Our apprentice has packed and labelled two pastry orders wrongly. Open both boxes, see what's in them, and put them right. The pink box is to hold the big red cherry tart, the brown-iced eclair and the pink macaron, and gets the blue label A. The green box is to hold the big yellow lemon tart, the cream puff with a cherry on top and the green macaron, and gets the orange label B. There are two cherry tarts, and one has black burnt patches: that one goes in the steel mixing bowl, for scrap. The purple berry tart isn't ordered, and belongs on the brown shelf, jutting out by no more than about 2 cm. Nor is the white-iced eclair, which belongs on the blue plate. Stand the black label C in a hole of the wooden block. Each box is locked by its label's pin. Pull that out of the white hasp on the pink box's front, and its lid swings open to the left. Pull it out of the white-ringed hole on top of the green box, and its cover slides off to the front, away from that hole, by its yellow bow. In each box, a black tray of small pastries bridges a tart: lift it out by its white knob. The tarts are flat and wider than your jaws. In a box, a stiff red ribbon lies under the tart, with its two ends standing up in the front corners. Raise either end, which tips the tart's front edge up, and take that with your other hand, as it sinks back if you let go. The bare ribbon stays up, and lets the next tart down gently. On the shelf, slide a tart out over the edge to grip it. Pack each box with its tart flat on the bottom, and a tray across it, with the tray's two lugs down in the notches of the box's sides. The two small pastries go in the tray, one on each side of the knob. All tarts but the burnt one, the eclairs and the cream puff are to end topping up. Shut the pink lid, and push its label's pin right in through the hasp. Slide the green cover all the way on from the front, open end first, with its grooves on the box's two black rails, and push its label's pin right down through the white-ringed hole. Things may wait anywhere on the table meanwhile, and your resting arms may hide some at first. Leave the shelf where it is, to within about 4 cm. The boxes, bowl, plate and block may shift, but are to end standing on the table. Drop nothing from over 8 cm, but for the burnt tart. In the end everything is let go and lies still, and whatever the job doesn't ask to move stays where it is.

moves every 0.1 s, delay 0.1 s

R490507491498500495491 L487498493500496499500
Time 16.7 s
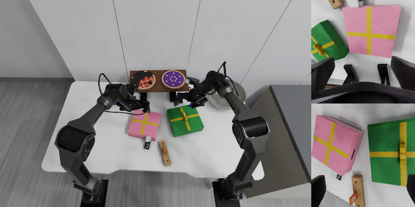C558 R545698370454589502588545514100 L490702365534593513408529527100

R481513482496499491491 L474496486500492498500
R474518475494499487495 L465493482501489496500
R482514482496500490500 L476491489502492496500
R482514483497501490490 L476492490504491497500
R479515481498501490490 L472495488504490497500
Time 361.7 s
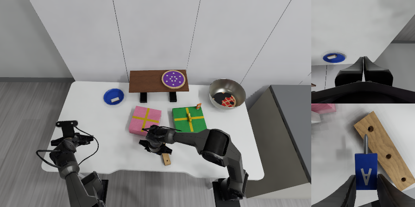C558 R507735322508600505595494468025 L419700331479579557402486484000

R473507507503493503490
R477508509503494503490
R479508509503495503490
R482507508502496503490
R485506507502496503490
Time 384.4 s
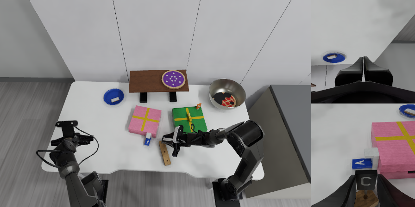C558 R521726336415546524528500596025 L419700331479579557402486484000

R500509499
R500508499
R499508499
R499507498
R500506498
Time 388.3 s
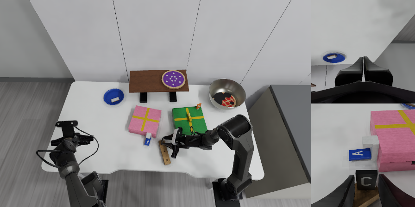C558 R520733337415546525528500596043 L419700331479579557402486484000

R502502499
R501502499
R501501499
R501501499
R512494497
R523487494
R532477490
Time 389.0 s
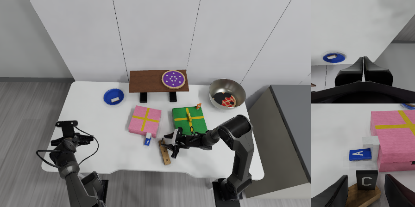C558 R524730336415546525528499596044 L419700331479579557402486484000

R536472487
R536464485
R536460485
R534454485
R533452486498499499500
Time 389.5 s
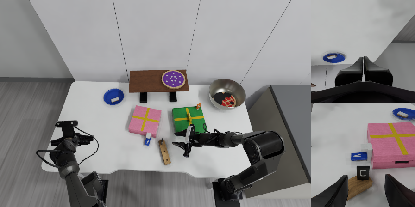C558 R537712333414544525528499596044 L419700331479579557402486484000

R523472489498500498500
R512491493498500497500
R504500496
R503500499
R503500500
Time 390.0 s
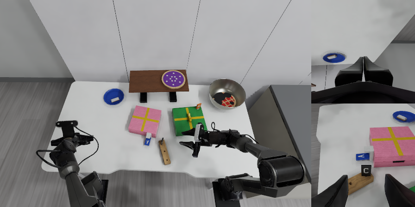C558 R541707330414546524527500596044 L419700331479579557402486484000

R502500500
R502499501
R502499501
R502499501
R502500501
R502500501
R502500501
R502500501
R502500501
R502500501
R502500501 L500501500500500500540
R502500501 L500501500500500500540
R502500501 L500500500500500500537
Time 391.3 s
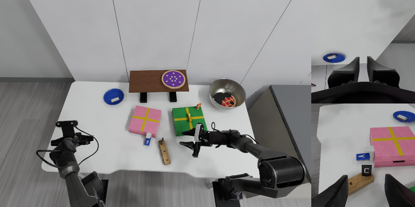C558 R541707330414546524527500596044 L419700331479579557402486484032

R502501501 L500500500500500500518
R502501501 L500500500500499500506
R502501501
R502501501
R502501501
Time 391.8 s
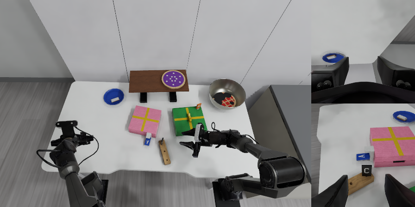C558 R541707330414546524527500596044 L419700331479579557402487483050

R502501501
R502501501
R502500501
R502501501
hold
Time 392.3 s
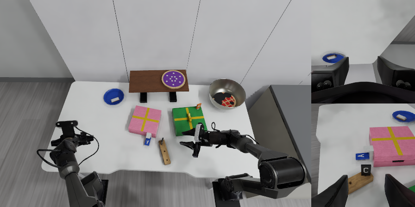C558 R541707330415546524527500596044 L419700331479579557402486483050

hold
hold
hold
hold
hold
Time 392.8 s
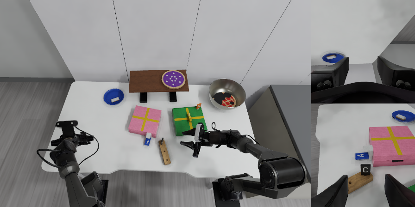C558 R541707330415547524527500596044 L419700331479579557402486483050

hold
hold
hold
hold
hold
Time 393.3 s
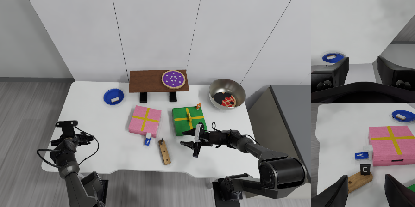C558 R541707330415547525527499596044 L419700331479579557402486483050

hold
hold
hold
hold
hold
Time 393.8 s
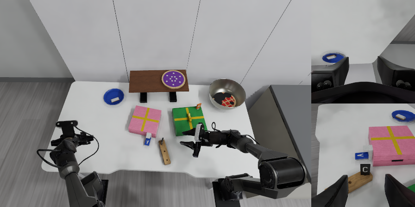C558 R541707330415547525527499596044 L419700331479579557402486483050

done
